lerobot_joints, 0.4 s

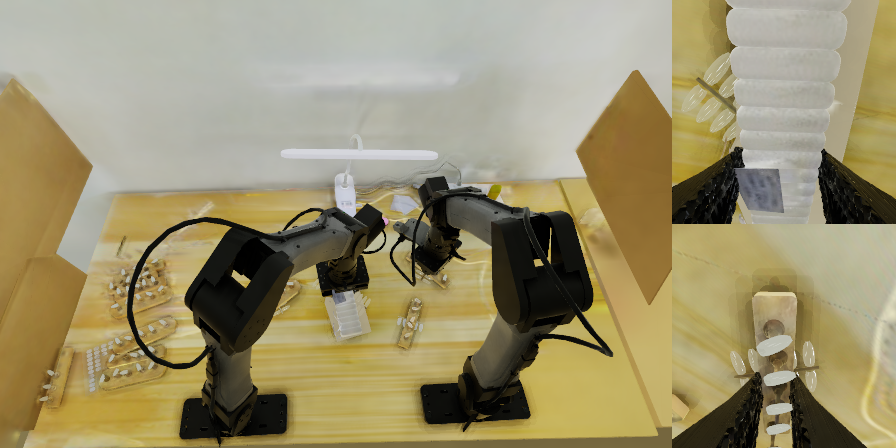R joints 7 101 59 -49 0 -37, 288 -195 19, -2 0 -100, 68 -73 -1, 21. L joints -42 108 70 -52 0 -51, 243 10 21, -2 0 -100, 14 -99 -1, 52. Camera -104 35 828, 54 -2 -84, -5 -100 -1
{"right_j1.pos": 7.0, "right_j2.pos": 101.2, "right_j3.pos": 59.3, "right_j4.pos": -48.7, "right_j5.pos": -0.3, "right_j6.pos": -36.6, "right_grip.pos": 22, "left_j1.pos": -41.7, "left_j2.pos": 107.9, "left_j3.pos": 69.9, "left_j4.pos": -52.5, "left_j5.pos": 0.4, "left_j6.pos": -50.8, "left_grip.pos": 55}

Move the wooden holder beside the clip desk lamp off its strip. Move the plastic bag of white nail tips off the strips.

{"right_j1.pos": 7.1, "right_j2.pos": 100.4, "right_j3.pos": 60.4, "right_j4.pos": -50.6, "right_j5.pos": -0.2, "right_j6.pos": -36.4, "right_grip.pos": 10, "left_j1.pos": -41.7, "left_j2.pos": 105.6, "left_j3.pos": 73.3, "left_j4.pos": -58.2, "left_j5.pos": 0.5, "left_j6.pos": -50.7, "left_grip.pos": 43}
